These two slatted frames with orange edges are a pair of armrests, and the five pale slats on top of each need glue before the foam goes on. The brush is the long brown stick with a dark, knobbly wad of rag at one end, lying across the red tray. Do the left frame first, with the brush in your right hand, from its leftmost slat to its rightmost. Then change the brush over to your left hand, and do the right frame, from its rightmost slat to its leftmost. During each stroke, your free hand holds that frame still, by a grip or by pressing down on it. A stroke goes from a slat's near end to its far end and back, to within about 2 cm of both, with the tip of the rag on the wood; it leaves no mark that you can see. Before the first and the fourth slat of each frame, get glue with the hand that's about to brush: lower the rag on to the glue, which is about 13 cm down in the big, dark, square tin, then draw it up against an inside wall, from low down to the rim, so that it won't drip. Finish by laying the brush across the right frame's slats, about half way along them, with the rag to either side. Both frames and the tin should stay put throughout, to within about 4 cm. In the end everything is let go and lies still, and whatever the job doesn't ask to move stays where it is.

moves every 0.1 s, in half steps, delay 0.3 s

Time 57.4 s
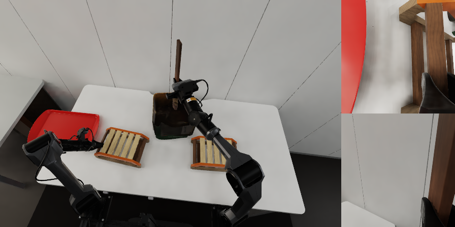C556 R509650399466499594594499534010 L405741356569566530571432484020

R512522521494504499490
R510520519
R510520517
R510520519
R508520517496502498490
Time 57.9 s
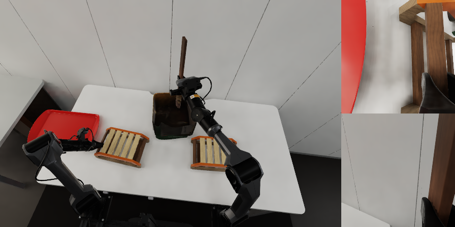C556 R513651403470501595595501530010 L405741356569566530571432484020

R503518514
R499518510
R497518508
R497518506
R497518506
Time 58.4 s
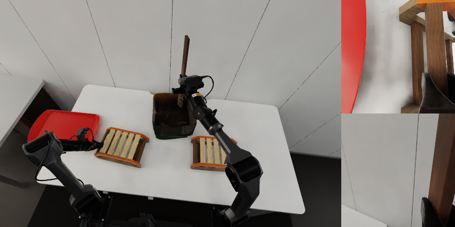C556 R516651406471502596596501529010 L405741356569566530571432484020

R497518506
R496514504
R498510502
hold
hold
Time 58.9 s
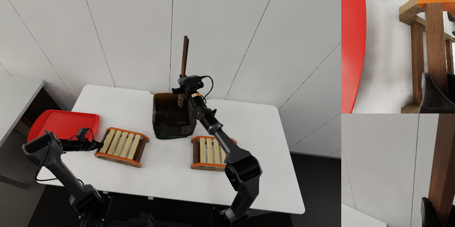C556 R516653406471503596596500529010 L405741356569566530571432484020

hold
R498530504
R497560508500502496490
R495576510
R495586510499502492490
R493584509501500494490
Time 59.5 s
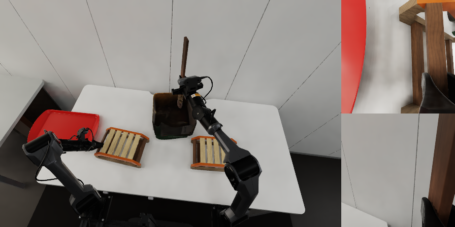C556 R515655407471504596596501529010 L405741356569566530571432484020

R493578509503500494490
R495578508503500494490
R495578508503502494490
R497568508503502494490
R497566506504500496490
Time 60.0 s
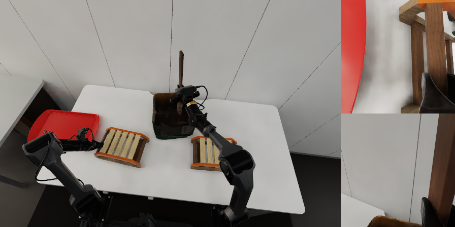C556 R514674409472507596596498528010 L405741356569566530571432484020

R496566504
R496554500
R498542498
R500518498
R500512496
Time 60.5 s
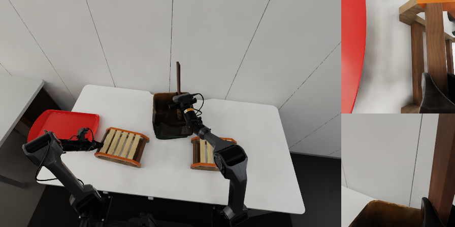C556 R514690411473509596596495527010 L405741356569566530571432484020

R499494494502502496490
R497476494501504492490
R530478493505510486490
R558482495507514483490
R552484495507512487490
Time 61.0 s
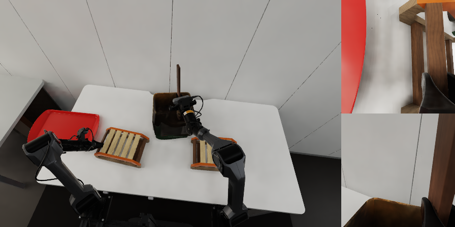C556 R514692411474507596596494526010 L405741356569566530571432484020

R550488498507510491490
R546488498507508493490
R534484497508504495490
R524480496508502497490
R512464495508500495490
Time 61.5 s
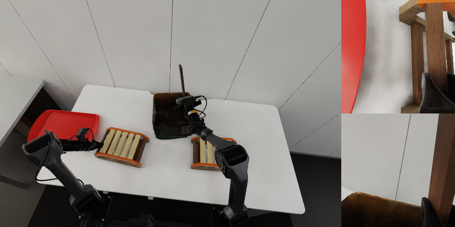C556 R522692411481508598597485520010 L405741356569566530571432484020

R510448497508502495490
R510426497505502493490
R510408497505502493490
R510396497505502493490
R508392495507500493490
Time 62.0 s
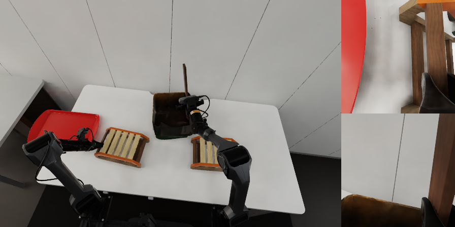C556 R525690410482507598597487519010 L405741356569566530571432484020

R508396495505500493490
R508400495505500493490
R508406495504502496490
R508410495504502496490
R503420494504502496490
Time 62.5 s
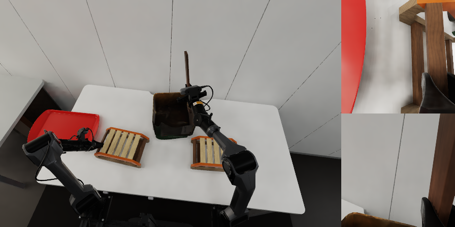C556 R525671410482507598597486519010 L405741356569566530571432484020

R499428492503500494490
R477450472504496496490
R453466450504492498490
R436478433504488498490
R451486448502492498490
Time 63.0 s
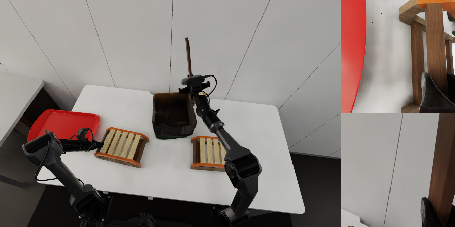C556 R527657411484506598597483517010 L405741356569566530571432484020

R455492448504494500490
R453494444504492500490
R444494435504492500490
R455492448504492498490
R457492448506492497490
